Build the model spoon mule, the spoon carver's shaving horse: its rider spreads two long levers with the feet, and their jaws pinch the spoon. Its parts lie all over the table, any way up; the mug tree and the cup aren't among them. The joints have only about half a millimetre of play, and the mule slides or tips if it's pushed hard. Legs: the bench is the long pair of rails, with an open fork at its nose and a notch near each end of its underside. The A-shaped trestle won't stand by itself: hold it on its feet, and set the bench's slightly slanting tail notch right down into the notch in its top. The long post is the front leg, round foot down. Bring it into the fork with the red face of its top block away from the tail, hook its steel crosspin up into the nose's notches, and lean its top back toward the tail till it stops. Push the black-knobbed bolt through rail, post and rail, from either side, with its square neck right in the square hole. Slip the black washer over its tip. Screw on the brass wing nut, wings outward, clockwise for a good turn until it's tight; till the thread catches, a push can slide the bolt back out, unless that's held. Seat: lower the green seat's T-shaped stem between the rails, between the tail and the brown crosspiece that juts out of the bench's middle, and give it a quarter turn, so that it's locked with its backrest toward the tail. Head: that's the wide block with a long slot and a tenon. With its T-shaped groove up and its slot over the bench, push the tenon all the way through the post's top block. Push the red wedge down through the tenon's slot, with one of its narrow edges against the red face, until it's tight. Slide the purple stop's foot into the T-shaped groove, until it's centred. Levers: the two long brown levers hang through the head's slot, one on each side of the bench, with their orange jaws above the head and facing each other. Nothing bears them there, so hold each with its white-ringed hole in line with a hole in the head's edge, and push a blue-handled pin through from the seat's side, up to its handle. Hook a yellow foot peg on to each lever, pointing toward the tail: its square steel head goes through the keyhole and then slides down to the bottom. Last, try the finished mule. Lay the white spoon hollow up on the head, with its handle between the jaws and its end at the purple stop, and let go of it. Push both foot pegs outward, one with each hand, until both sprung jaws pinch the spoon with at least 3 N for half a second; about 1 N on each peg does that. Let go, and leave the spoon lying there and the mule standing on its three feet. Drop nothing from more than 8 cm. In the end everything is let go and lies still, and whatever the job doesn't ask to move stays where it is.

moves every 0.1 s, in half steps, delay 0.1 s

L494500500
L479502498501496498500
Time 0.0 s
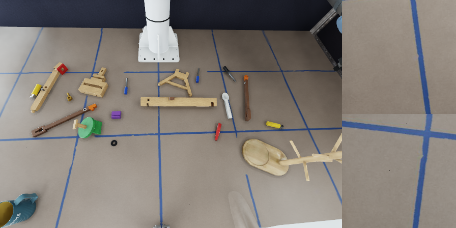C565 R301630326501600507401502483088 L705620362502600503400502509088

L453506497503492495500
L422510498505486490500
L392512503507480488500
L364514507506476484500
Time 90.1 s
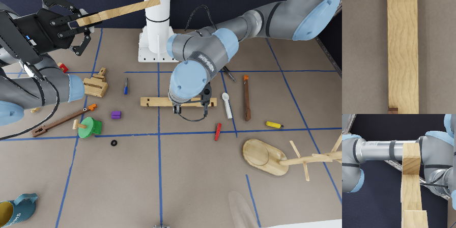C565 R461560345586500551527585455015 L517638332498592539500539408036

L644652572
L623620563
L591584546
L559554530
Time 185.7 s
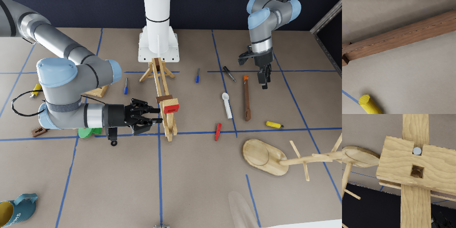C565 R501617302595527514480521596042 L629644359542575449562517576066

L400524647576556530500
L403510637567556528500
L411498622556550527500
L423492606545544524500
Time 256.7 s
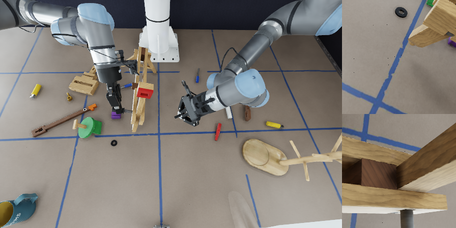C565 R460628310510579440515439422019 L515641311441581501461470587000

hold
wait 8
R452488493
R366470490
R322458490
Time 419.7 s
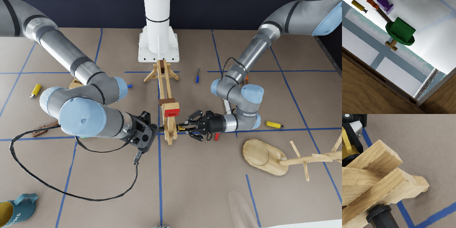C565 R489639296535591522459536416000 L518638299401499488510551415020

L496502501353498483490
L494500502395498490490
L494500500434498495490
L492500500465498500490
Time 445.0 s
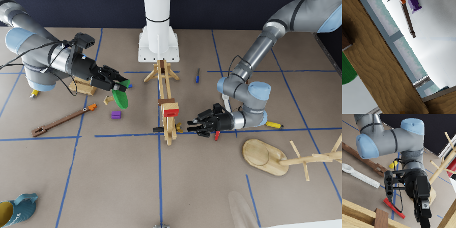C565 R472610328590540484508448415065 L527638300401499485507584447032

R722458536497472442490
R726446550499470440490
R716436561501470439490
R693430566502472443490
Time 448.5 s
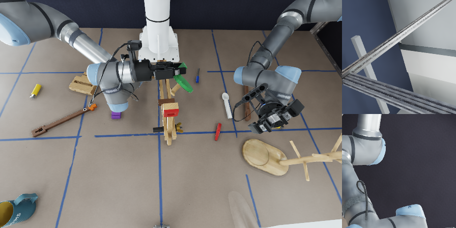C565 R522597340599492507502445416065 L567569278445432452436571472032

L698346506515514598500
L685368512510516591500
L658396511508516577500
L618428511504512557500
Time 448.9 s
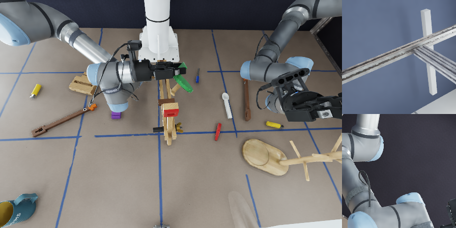C565 R522597340599492507502445416065 L590550278473418449412542479032

L578454508503508537500
L545474505501504523500
L524486503500502513500
L511492501500502506500
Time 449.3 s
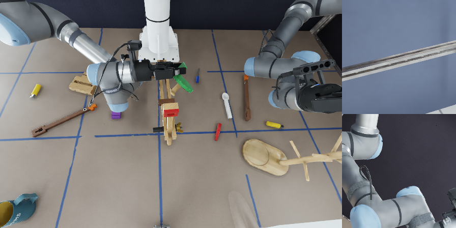C565 R522597340599492507502445416065 L601543279487415449405525483032

L504496501
hold
hold
L504496501
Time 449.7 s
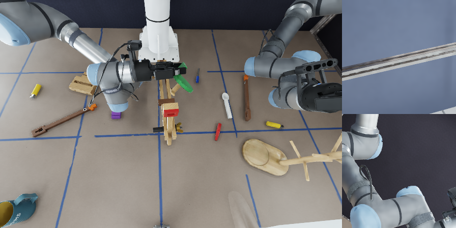C565 R522597340599492507502445416065 L602543279488415449404523484032

L511488501500500508500
L523474499499502519500
L537460499499504532500
L552446501499508546500
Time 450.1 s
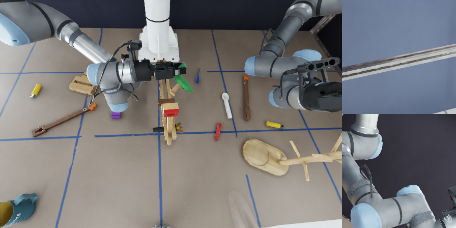C565 R522597340599492507502445416065 L603541279491415449403520484032

L567434501499512559500
L580428501498514571500
L592428502498518584500
L601434501497522595500
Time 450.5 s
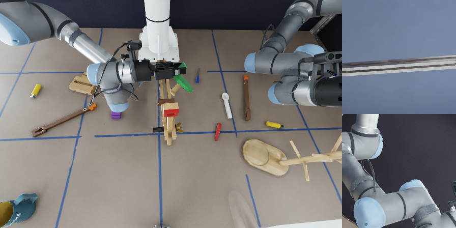C565 R522597340599492507502445416065 L611534279509414449401497488032

L604444500495526604500
L602460499493530611500
L594476495493534617500
L581494491494538621500
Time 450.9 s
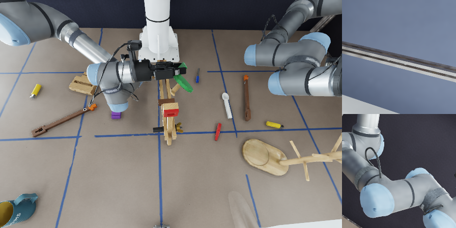C565 R522597340599492507502445416065 L624527280538423448410456498032

L562512486493542623500
L539528482495544625500
L515540481495544625500
L490546480495546623500
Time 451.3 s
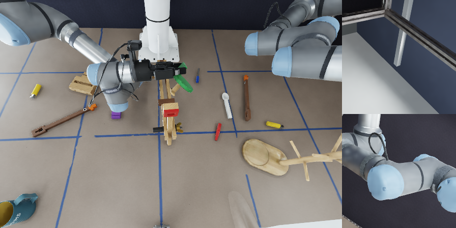C565 R522597340599492507502445416065 L633527278563449441444418512032

L463550482496544620500
L441550484499544615500
L421548486499544609500
L406544493501542602500
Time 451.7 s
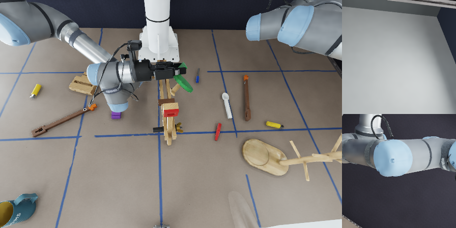C565 R522597340599492507502445416065 L631533276569482429494402520032

L397536497503540593500
L392530503504536584500
L395522506505534572500
L404516508506528561500
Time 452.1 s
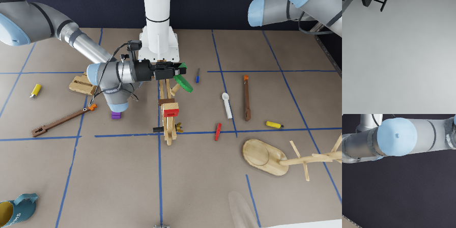C565 R522597340599492507502445416065 L620538276558508419536408517032

L421510509505524546500
L440506508504516534500
L460502506502510522500
L476500503502506512500
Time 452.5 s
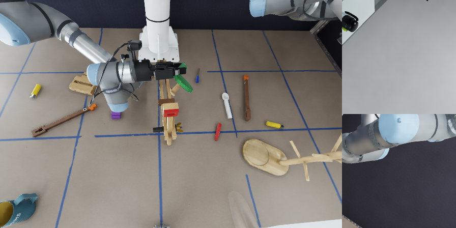C565 R522597340599492507502445416065 L610540277546521414557418510032

L486498502500504506500
L492498500
L496498499
hold
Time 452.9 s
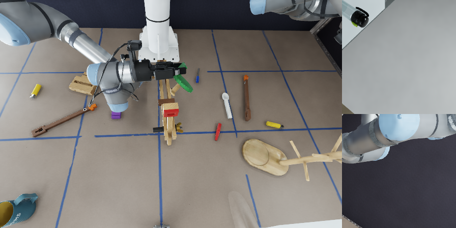C565 R522597340599492507502445416065 L608540277543523413560421509032

hold
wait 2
L496506501501500504500
L478524504503506516500
L453548512506512534500
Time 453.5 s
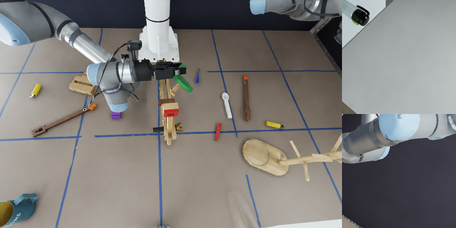C565 R522597340599492507502445416065 L608540277543524413561421508032

L419574524508520556500
L381600542515528577500
L346616565520534596500
L315624593531538610500
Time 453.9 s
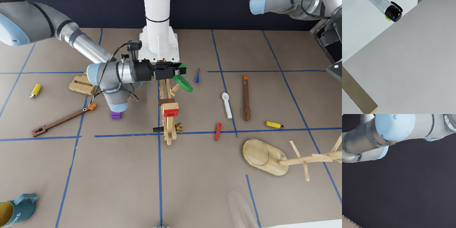C565 R522597340599492507502445416065 L600547279530534411576435501032

L293622624540540620500
L334592608534532594500
L327582633543532594500
L326570658550532591500
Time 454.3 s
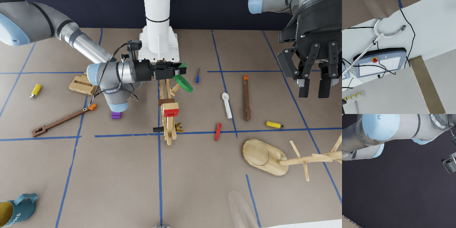C565 R522597340599492507502445416065 L578561291497551414595476482032

L319562690561534592500
L359546657551528573500
L367534671553528568500
L384524677556528561500
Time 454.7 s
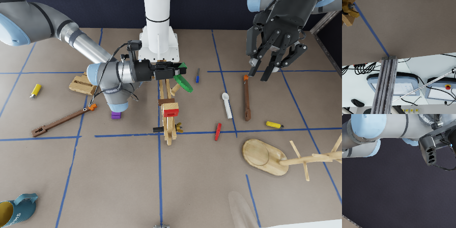C565 R522597340599492507502445416065 L558569309465561429593516468032

L393518680556528554500
L410512669552526547500
L434506635539520534500
L458502592528514523500
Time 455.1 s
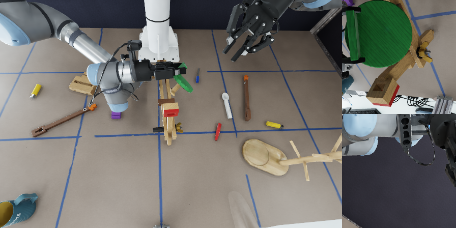C565 R522597340599492507502445416065 L545571329443564448582545465032

L477502555516508512500
L488502529508504506500
L492502515505502503500
L495502510
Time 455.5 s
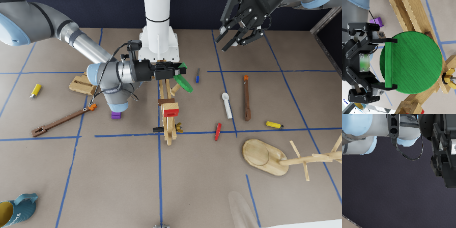C565 R522597340599492507502445416065 L541571338437564456578553466032

L495502506
L497500505
hold
hold
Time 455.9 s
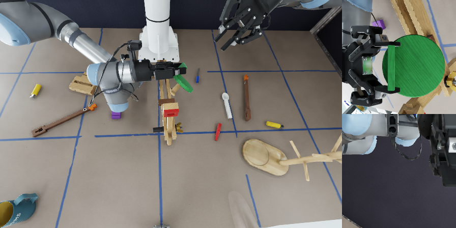C565 R522597340599492507502445416065 L541572339436564457577554466032

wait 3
L479526500
L429582508
L380638523
L364650534
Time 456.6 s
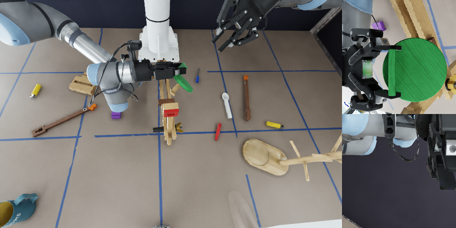C565 R522597340599492507502445416065 L538575339437564457577554466032

L390622531
L426580524
L458544514
L479522506
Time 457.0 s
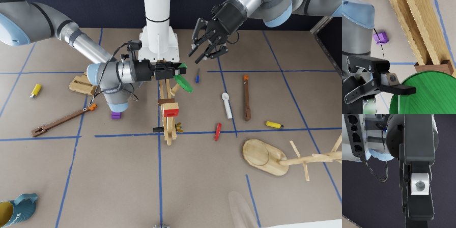C565 R522597340599492507502445416065 L525590343437564457577554466032

L490510503
L494504502
hold
hold
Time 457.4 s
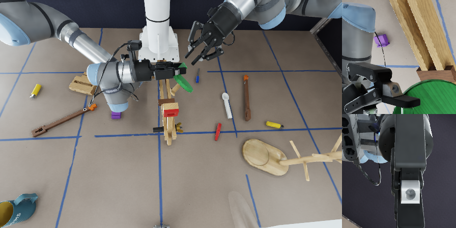C565 R522597340599492507502445416065 L523592343437564457577554466032

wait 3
L488512489
L465538473
L452550464
L455544469
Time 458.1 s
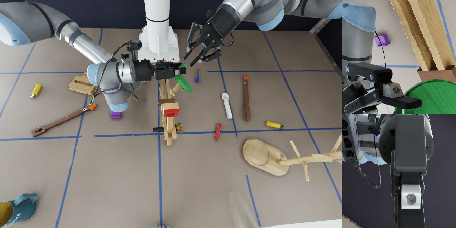C565 R522597340599492507502445416065 L521594342436564457577554466032

L469532480
L482518489
L490510495
L495506497
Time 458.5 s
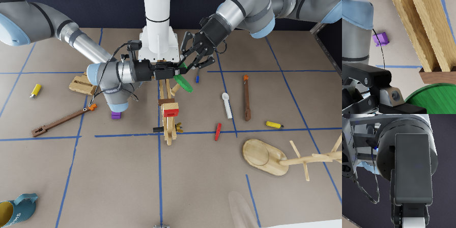C565 R522597340599492507502445416065 L517598339436564457577554466032

L498504499
hold
hold
hold
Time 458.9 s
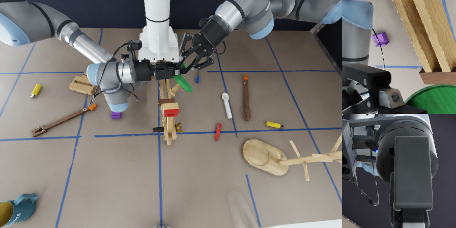C565 R522597340599492507502445416065 L516599339436564457577554466032

L501498502500500500468
L501498502500500500468
L501498502500500500468
hold
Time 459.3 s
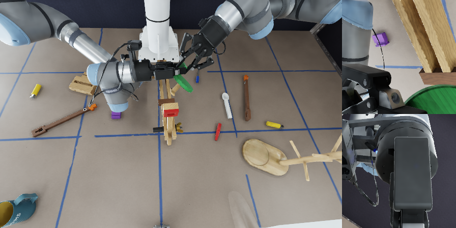C565 R522597340599492507502445416065 L516599339436564457577554466028

L500500500500500500477
L500500500500502500489
L500500500500502500489
L500500500500500500489
hold
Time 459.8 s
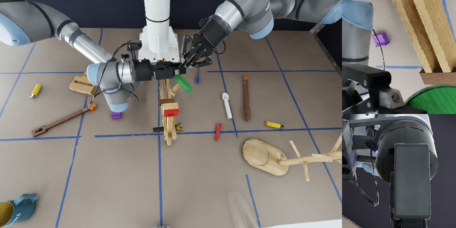C565 R522597340599492507502445416065 L516599339436564457577554466011

hold
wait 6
R500500500500500500518
R500500500500500500518
R500500500500500500518
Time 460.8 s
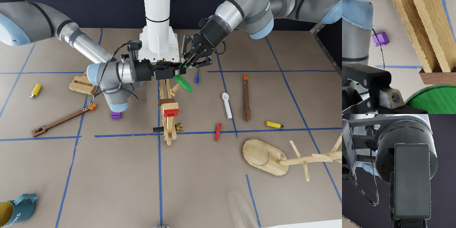C565 R522597340599492507502445416065 L516599339437564457577554466011

R500500500500500500518
R500500500500500500513
hold
hold
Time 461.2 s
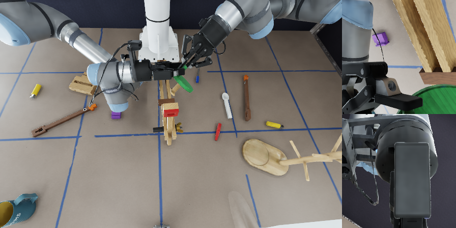C565 R522597340599492507502446416083 L516599339436564457577554466011

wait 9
R455504497
R374510490
R332512489
R351508490
R392504495
R439502497
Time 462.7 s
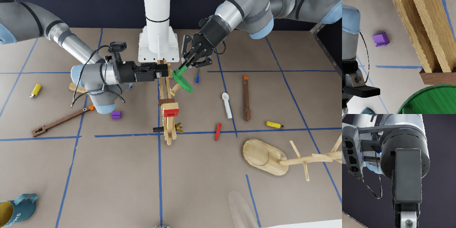C565 R508598339599492507502446416083 L516599339436564457577554466011

R468500499
R485500498
R491498498
R496498499
